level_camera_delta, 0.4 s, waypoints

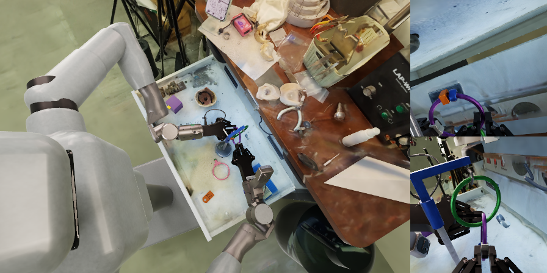R 132 807 168, -22 14 97, 95 27 18, 10. L 113 800 241, 94 29 18, -8 -33 94, 6. Camera 924, 0 97 25, 100 0 0

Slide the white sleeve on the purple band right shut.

R501501500500500500515 L501498500500500500494
